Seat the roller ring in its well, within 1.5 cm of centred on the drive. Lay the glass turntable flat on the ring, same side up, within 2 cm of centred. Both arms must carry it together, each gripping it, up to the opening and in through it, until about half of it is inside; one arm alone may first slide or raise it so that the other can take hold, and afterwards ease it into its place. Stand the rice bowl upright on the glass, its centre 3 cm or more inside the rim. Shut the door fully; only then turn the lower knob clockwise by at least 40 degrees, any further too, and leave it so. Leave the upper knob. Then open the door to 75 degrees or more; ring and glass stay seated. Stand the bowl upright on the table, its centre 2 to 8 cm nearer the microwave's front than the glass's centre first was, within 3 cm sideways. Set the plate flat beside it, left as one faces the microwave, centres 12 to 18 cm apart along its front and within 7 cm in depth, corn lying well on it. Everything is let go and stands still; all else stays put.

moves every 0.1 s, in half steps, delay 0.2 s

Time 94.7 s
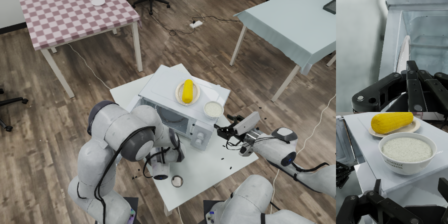C556 R567713386444540573579500561088e638654255 L493760406496526597499403526000e467629324

R500494500e495496497 L499566506484494503500e511530545
R500494500e495496497 L495574505483496505500
L494576503483496505500
R501508494 L498580502483496505500
L502580502482498503500
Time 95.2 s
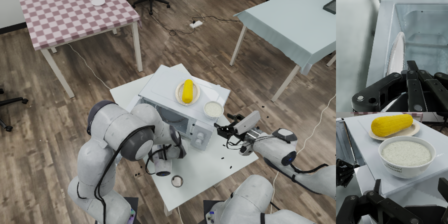C556 R567712386444539573579499561088e637653255 L495757411495524597497403524000e467629324

L504582501482498503500
L504582501481498505500
L502584498481498505500
L497584492481498505500
L494584489483498505500
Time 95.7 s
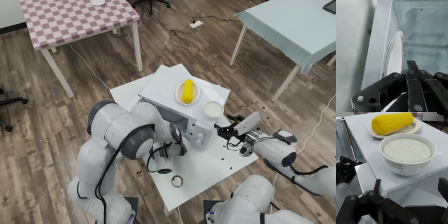C556 R567712385444539573579500561088e637653255 L496757414495524597497403524000e467630325

L494582487483498505500
L494582487483498505500
L494580487483498505500
L494576487485498505500
L492564489486498504500
